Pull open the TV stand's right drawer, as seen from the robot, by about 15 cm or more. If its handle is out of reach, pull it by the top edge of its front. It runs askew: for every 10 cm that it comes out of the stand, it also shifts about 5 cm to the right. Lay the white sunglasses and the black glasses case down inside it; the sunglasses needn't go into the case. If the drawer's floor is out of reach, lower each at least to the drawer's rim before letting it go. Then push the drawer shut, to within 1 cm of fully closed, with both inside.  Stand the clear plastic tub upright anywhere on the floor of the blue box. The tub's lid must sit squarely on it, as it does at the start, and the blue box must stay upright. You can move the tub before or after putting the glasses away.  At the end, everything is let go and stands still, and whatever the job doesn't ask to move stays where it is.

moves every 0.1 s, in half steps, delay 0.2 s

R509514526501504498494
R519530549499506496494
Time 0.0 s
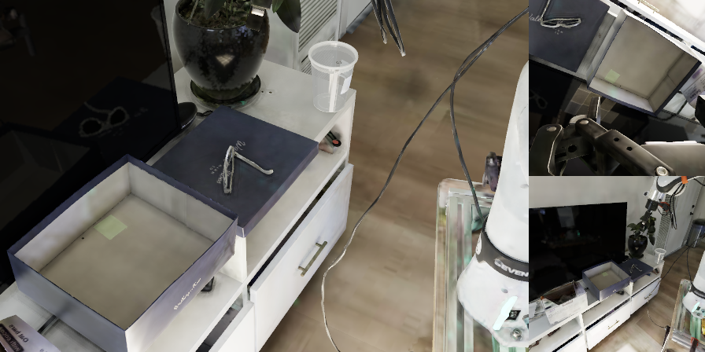C542 R492621473473596495496494400087e611543415

R527542572500510494500
R522536567501508496500
R522536573504506495495
R523538578504506495495
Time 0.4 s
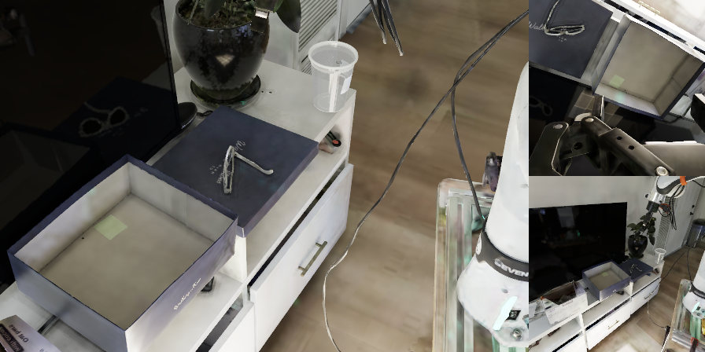C542 R495625478475597495491492401081e610542415

R526540589504506495500
R520530575504504495500
R519532578504504495495
R520532581504506495495
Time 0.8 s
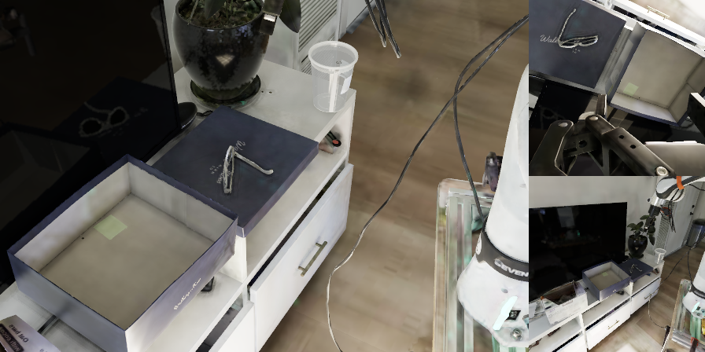C542 R499631487477597495486492401076e606541417

R524538590504506493500
R517530576504504495500
R517532578504504495494
R516534580502506494494
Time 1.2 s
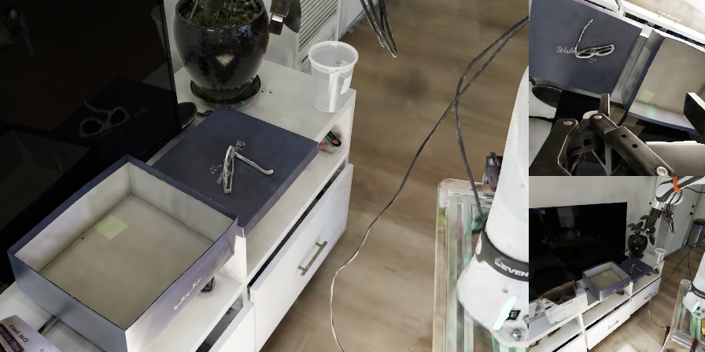C542 R503637497479598497482493402071e600541420

R520538587501508496500
R514530573501506496500
R515532577501506496495
R516534580501506496495
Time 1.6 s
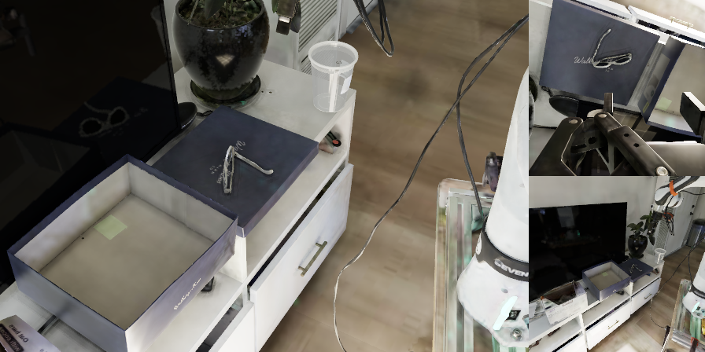C542 R506642506483598498477494403065e593540423

R520538589501508496500
R515530575501506496500
R517534578501506496494
R516536582501506496494
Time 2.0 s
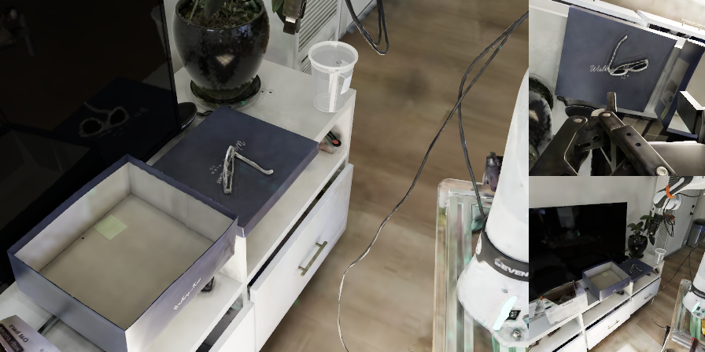C542 R510648516485599499473495404060e586541426

R519540591501506496500
R515532577501504496500
R516534582502506494495
R517536584502506494495
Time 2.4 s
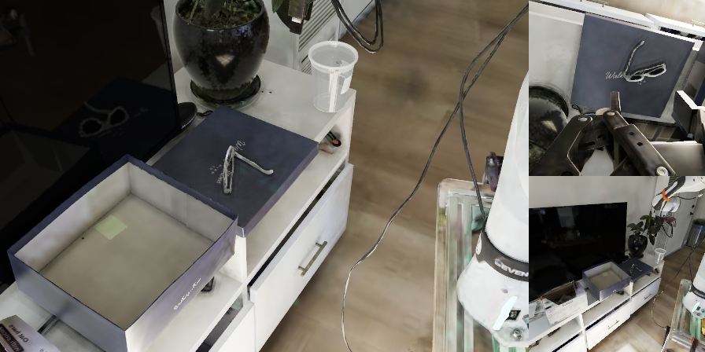C542 R513653525487599499468495405054e577542430

R521540594502508494500
R517532578501504496500
R518536580501504496494
R518538582501506496494
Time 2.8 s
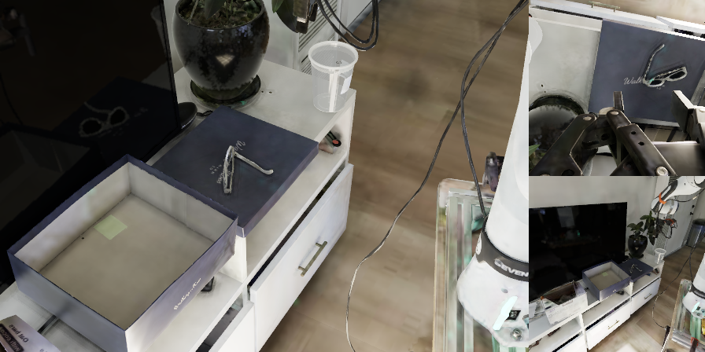C542 R517659535490599500464496407049e567546435

R520540589501506496500
R516532573499504496500
R515536575499504496495
R513538577497506495495
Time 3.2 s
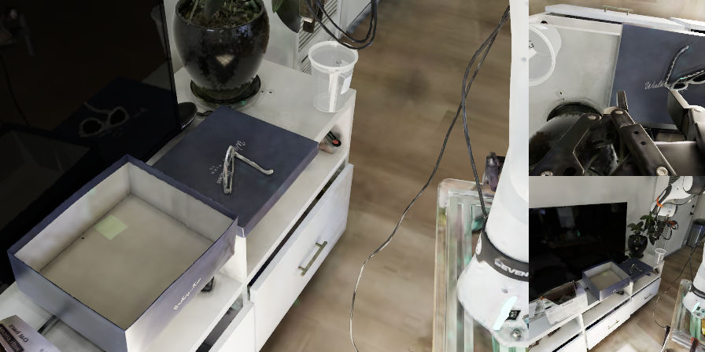C542 R521665545492600501459498409043e559551440

R515542584497506497500
R511534568
R513536570497504497494
R512538574497506497494
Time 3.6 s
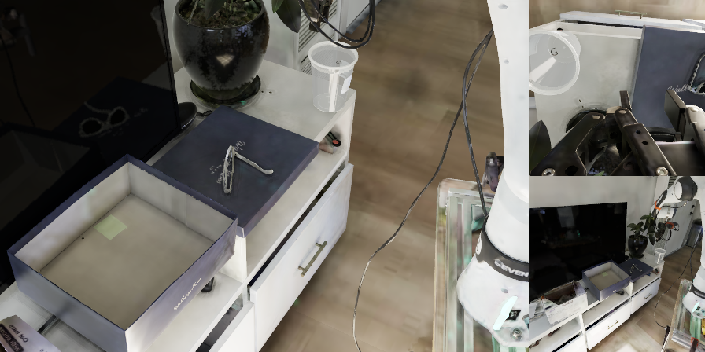C542 R525670555496600502455500411037e553557447

R513542583497506497500
R509534569496506499500
R508546565496504499500
R507558562496504499500
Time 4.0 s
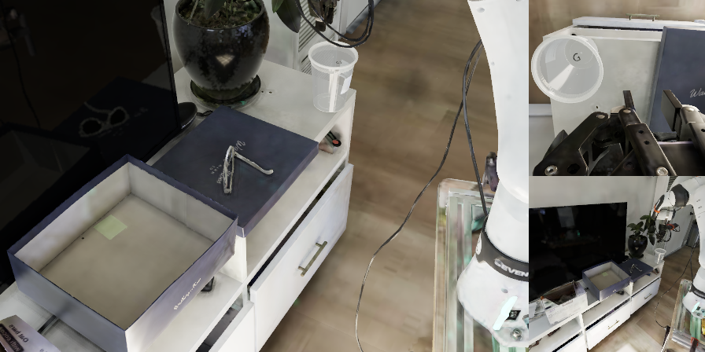C542 R528676565499600502451501413031e549564454

R505564562498504499500
R501554552
R497554539
R492548527
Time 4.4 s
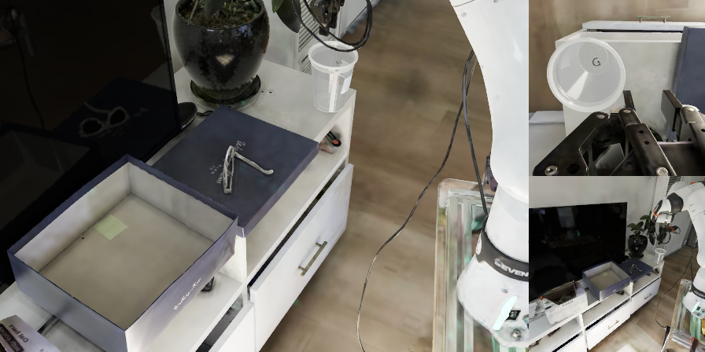C542 R531684572501600502449502414031e546572461

R488544519
R489538518
R489532518500500506500
R491526516
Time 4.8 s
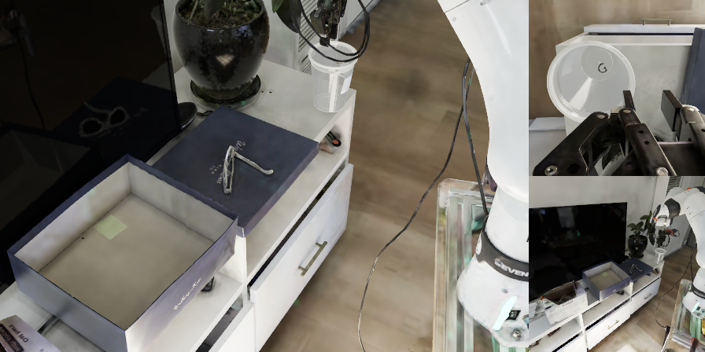C542 R532691574503600501448502414031e545578465

R493522517500500506500
R493518517
R491518518503498505500
R491520518503498505500
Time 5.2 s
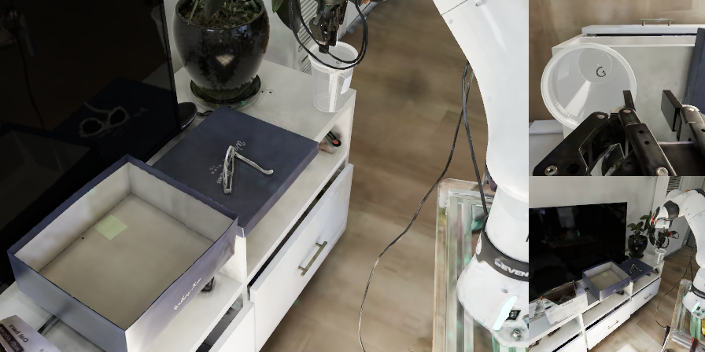C542 R532696574503600500448501415031e544580466

R489516516502498507500
R492510514502498507500
R492504514502498507500
R492500514502498507500
